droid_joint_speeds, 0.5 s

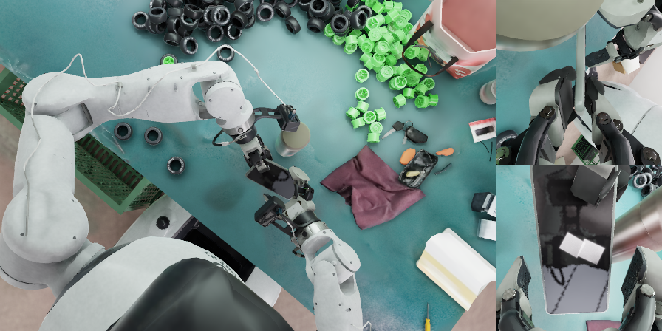R joints -83 -49 52 -113 -95 -32 7, 318 -3 159, 32 84 -44, 89 -11 44, 99. L joints 42 -49 -32 -98 -8 8 -71, 318 51 196, -23 -64 -73, -41 -62 67, 8. Camera 255 45 1212, 4 3 -100, 62 -79 0

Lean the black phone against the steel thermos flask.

[-0.04, 0.07, 0.04, -0.06, 0.04, -0.01, 0.01, 0.18, 0.00, 0.00, 0.00, 0.00, 0.00, 0.00, 0.00, 1.00]
